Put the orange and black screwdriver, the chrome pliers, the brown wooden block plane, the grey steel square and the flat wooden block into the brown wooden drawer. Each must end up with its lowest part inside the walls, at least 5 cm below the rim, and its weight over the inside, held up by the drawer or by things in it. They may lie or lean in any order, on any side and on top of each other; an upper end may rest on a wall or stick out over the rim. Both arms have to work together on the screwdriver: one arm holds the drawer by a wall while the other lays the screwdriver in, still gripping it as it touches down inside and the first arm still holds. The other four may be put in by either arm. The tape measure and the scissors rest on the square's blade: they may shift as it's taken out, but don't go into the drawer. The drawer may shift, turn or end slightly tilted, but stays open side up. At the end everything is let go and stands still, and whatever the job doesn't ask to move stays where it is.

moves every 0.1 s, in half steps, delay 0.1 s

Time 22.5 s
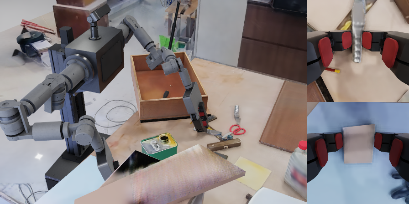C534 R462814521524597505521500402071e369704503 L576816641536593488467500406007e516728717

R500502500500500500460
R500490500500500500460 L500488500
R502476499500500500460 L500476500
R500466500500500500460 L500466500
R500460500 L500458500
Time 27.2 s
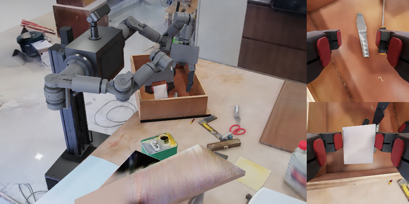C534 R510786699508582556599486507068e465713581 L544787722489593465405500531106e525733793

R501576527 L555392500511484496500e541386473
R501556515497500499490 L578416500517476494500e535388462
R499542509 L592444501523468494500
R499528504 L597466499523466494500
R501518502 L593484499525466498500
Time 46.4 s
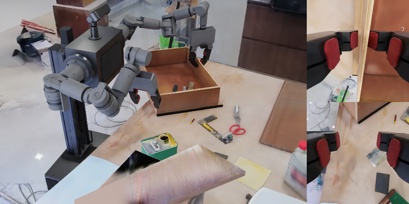C534 R492768642516589542593500464106e456703539 L584793801501600505404502474010e523711811

L504500499
L494498496500504500509
L483496493499502498509
L477492495501502497537
L475490494501502497539e488518513
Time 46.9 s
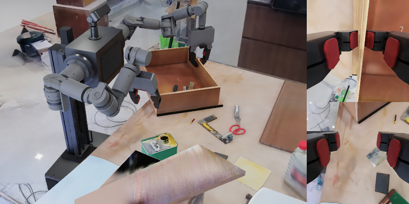C534 R492768642516589542593500464106e456703539 L583791800504600505404505474043e521712812

L483474495502502495540e491512510
L491462499504502492540
L495450485501504496534
L498442471500504500534
L504430439498494501507
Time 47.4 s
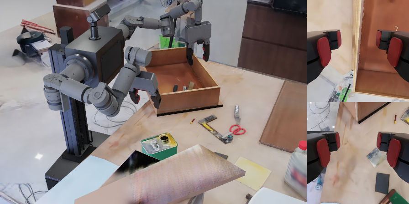C534 R492768642516589542593500464106e456703539 L580780797508599506404509474106e522711811

L508422408493486498500
L509446387490470497500
L511472369488460496500
L510490365485454495500
L510496361485452493500
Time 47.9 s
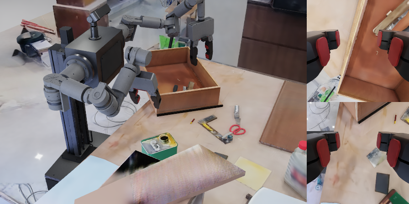C534 R492768642516589542593500464106e456703539 L583769767510599499418508443106e530706794

L509498363487452492500
L507500364488452491500e516514433
L504500361488454489500e514514427
L504500363489452487500
L503500363491452486500
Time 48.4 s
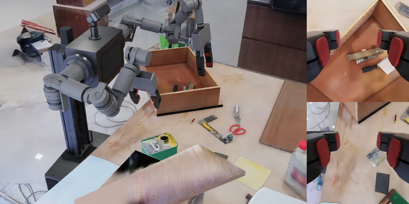C534 R492768642516589542593500464106e456703539 L586767730522597494456504410106e535710773

L501502366493454486500
L499502365495458485500
L495500366495458485500
L495508372497458486500
L498516380499460485500
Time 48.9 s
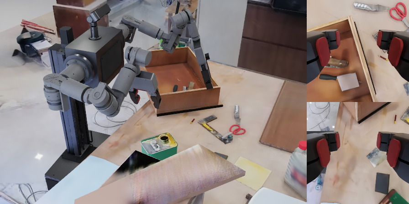C534 R492768642516589542593500464106e456703539 L586769695536593501499502400106e531711743

L499534394500464487500
L499550403501468491500
L501574425501476496500
L507590449501480496500
L506596468499488498500
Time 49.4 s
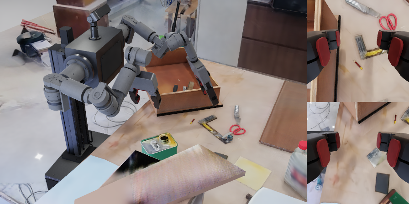C534 R492768642516589542593500464106e456703539 L587785673541590512529500404106e521710720

L504598482499494503500
L502578495
L502556499
L501530502
L500508500
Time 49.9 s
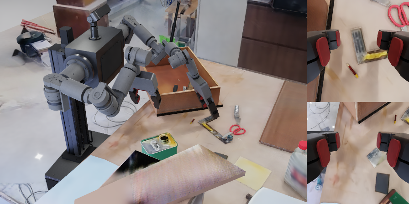C534 R492768642516589542593500464106e456703539 L587803671539591514533500406106e518717717

hold
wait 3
L502518499501500502500
L507532502
L506534498
L503532501501502502500
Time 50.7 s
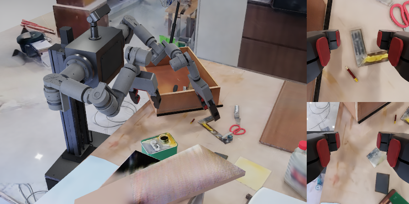C534 R492768642516589543593500464106e456703539 L589808671539591514533500406106e517718716

L502526499
L500520500
L500514500
L500510500
L500506500
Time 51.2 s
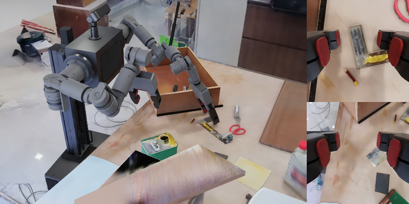C534 R492768642516589543593500464106e456703539 L589813671538591514532501405106e517720716

L498506501
L500504500
L500502500
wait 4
L503500501500498500487
L502496499499496498487
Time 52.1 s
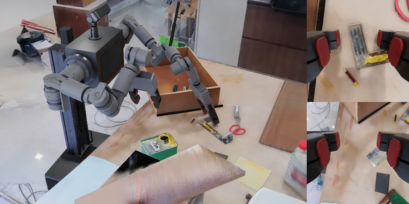C534 R492768642516589543593500464106e456703539 L589814671538591514532501405087e517721716

L501498497499498498488
L501502497500500500494
L502502499500500500496
L500504500500500500482
L498506501500500500495
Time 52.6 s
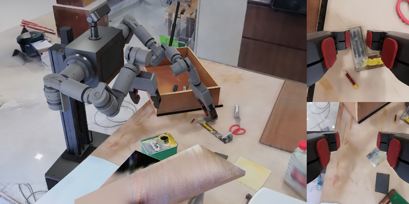C534 R492768642516589543593500464106e456703539 L590814672539591515534501406047e517721716

L499506498
L502504499500502500496
L499506498500502500488
L499506498
L500504500500500500484
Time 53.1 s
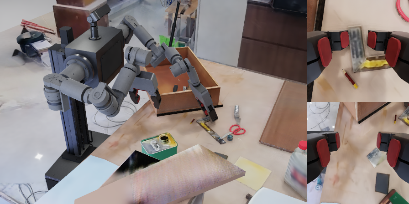C534 R492768642516589543593500464106e456703539 L590815671539591514533501405035e517722716

L499504498500500500469
L498506501500500500484
hold
hold
L495494498500502500500
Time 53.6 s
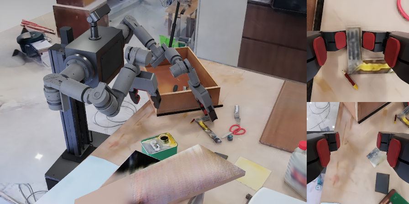C534 R492768642516589543593500464106e456703539 L589816672539591514533501406012e517723717

L489486498500506500497
L485482499501508502497
L482478498500510500497
L487464498500508500497e504512511
L490450497500506500497e503494501
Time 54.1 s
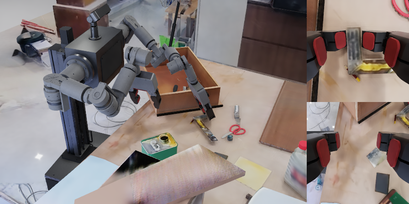C534 R492768642516589543593500464106e456703539 L585811671539591512526501404012e518725720

L496470499
L500492500
L502502499
hold
hold
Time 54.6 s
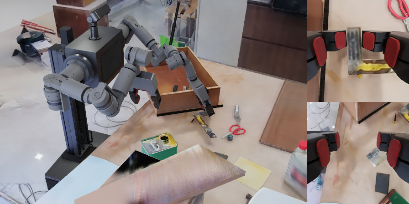C534 R492768642516589543593500464106e456703539 L586806671540591511525501403012e519724721

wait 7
L496474512
L493446524500504500497
L490414538500508500497
L489392548500510500497
L490386556501514502497
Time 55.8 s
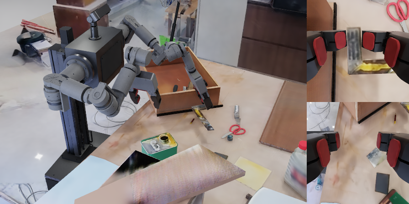C534 R492768642516589543593500464106e456703539 L583790678540591509520501402012e524721727

L493388564499516504497
L509408586499530509497
L523428606500544511497
L533458618501554515497
L542486625504560518497
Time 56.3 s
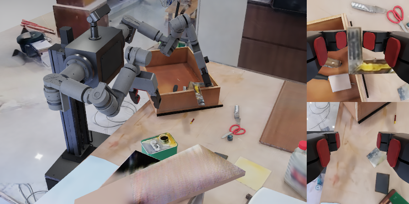C534 R492768642516589543593500464106e456703539 L587768702533594497486502401012e532714749

L525496625503562514497
L506500630501560510497
L476502629501554502497
L450502624499550496497
L431504618496546495497
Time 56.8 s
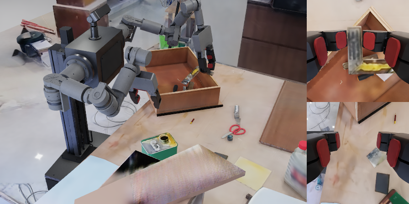C534 R492768642516589543593500464106e456703539 L585768735522596484437501423012e531715785

L423502612492542494497
L419502612491540493497e421522653
L419506607491540493497e404514648
L422524604492538496497
L429542606492534496497
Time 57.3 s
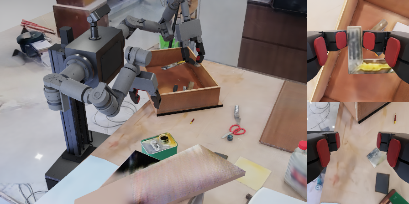C534 R492768642516589543593500464106e456703539 L566770765519593468412502452012e514726816

L443578586493524498497e414574545
L458606568496516499497e421586522
L478618550498506501497
L483630536
L492604526
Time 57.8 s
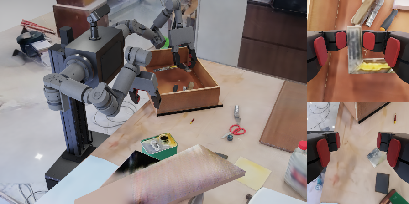C534 R492768642516589543593500464106e456703539 L556796781515591462407501465012e496744823

L493586517e452546496
L494560508e464526500
L497540503
L498518501
L500504500
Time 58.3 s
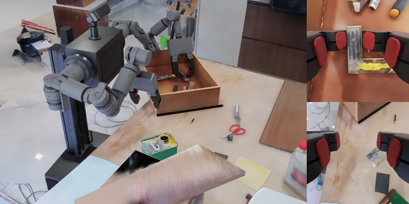C534 R492768642516589543593500464106e456703539 L555810783515591462407501464012e488754821

hold
hold
L500498500500500500517
L500494500500500500517
L500490500500500500540
L498488501500502500540
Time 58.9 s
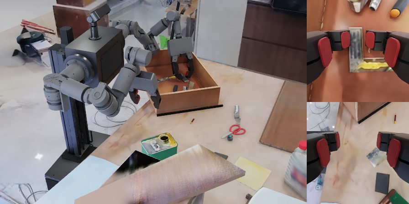C534 R492768642516589543593500464106e456703539 L555809783516591462407501464041e488753821

L498480501500500500540
L500472500500500500540
L500448500500500500533
L500426500500500500516
L499410498e520432533
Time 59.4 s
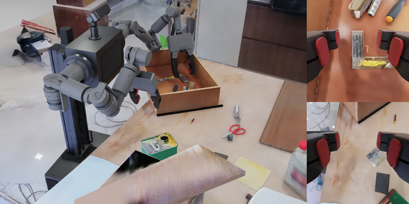C534 R492768642516589543593500464106e456703539 L555798783515591462407501464106e491746824

L502402499e517418536
L500400500
L500400500
L500414500
L499430498
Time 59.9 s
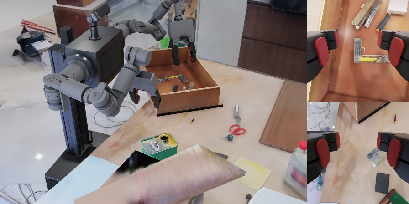C534 R492768642516589543593500464106e456703539 L555773783515591462407501464106e496727831

L499464498
L500490500e492484507
Le492492507
hold
hold
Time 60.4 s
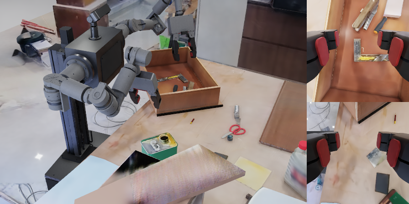C534 R492768642516589543593500464106e456703539 L555769783515591462407501464106e495719833

hold
hold
hold
hold
hold
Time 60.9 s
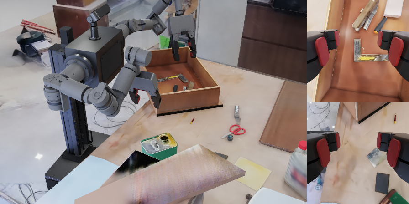C534 R492768642516589543593500464106e456703539 L555769783515591462407501464106e495719833

hold
hold
hold
hold
hold
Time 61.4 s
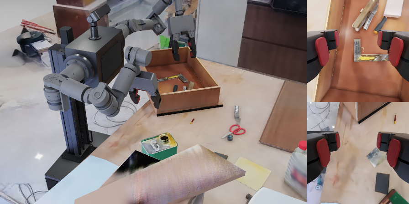C534 R492768642516589543593500464106e456703539 L555769783515591462407501464106e495719833

hold
hold
hold
hold
hold
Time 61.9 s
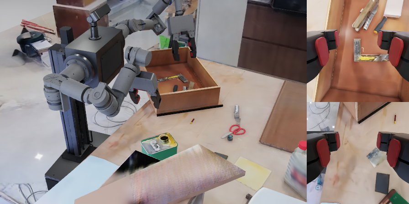C534 R492768642516589543593500464106e456703539 L555769783515591462407501464106e495719833

done
